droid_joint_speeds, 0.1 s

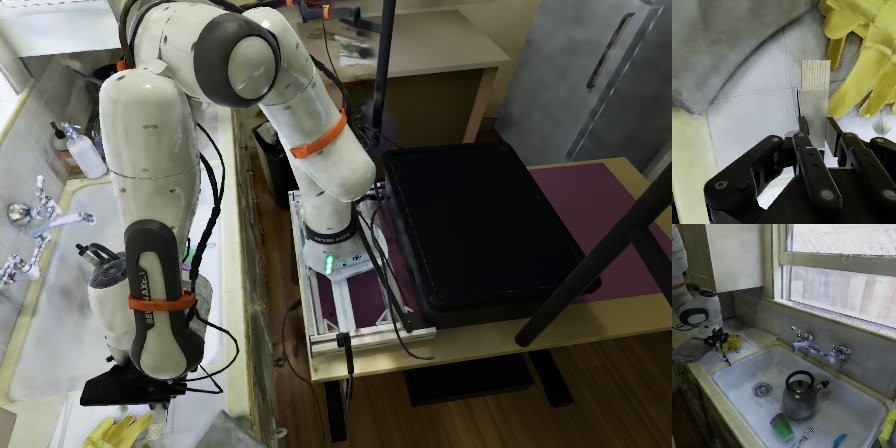R joints 25 22 16 -143 42 177 94, 394 318 235, 9 26 -96, 99 -13 6, 23. Camera 81 607 1058, -11 -64 -76, -99 17 0

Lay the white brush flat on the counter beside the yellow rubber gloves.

[0.18, 0.19, -0.03, 0.11, -0.04, 0.21, 0.06, 1.00]
